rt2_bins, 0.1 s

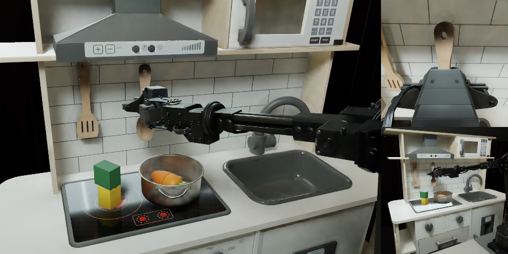R 459 131 217, 98 -6 -20, -6 -100 0, 16. Camera -171 353 449, 82 -42 -39, -44 -90 4

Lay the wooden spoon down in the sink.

0 128 128 128 128 128 128 245
